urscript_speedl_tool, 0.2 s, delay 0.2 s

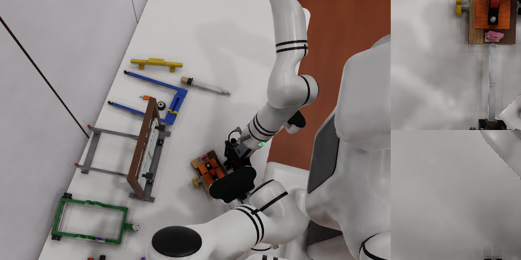R 87 933 277, -31 94 -16, 47 0 -88, 6. L 123 911 105, 0 100 0, 88 0 48, 16. Camera 949, 0 93 37, 100 0 0

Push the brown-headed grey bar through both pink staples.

speedl(in_tool([0.000, 0.000, 0.000, 0.00, 0.00, 0.00]), a=5) # right
rq_move(255) # right
speedl(in_tool([0.025, -0.001, 0.001, 0.00, 0.00, 0.00]), a=5) # left
rq_move(255) # left
